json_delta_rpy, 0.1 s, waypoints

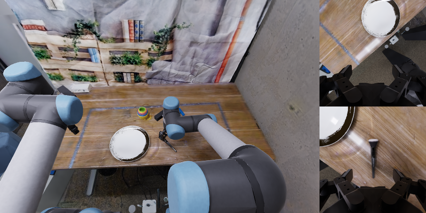R 426 -93 120, -1 0 -100, 63 -78 -1, 85. L 333 346 394, 3 -3 -100, -67 -74 0, 85. Camera -59 -22 940, 66 -2 -75, -5 -100 -1

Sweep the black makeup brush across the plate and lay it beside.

{"right": {"position": {"x": 2.2, "y": -0.2, "z": 7.3}, "rotation": {"roll": -0.4, "pitch": -0.3, "yaw": 0.3}}, "left": {"position": {"x": 0.1, "y": 0.3, "z": 0.3}}}
